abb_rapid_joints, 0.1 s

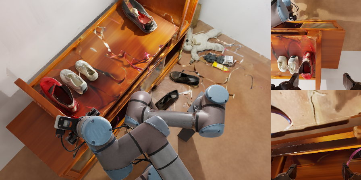R joints 115 21 91 -241 -116 30, 426 -35 100, 70 -17 -69, 24 97 0, 88. L joints 72 -127 111 -102 -82 -15, 367 311 1001, 49 -1 -87, 0 100 -1, 88. Camera 45 376 1871, 25 -33 -91, -79 -61 0
T_ROB_R: MoveAbsJ [114.9,21.2,90.7,-240.5,-116.4,30.1], vmax, fine, tool0;
T_ROB_R: g_MoveTo 87.6;
T_ROB_L: MoveAbsJ [72.3,-127.3,111.4,-101.9,-82.1,-15.0], vmax, fine, tool0;
T_ROB_L: g_MoveTo 87.6;

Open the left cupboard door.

T_ROB_R: MoveAbsJ [113.6,22.0,87.5,-238.5,-115.5,29.1], vmax, fine, tool0;
T_ROB_R: g_MoveTo 46.3;
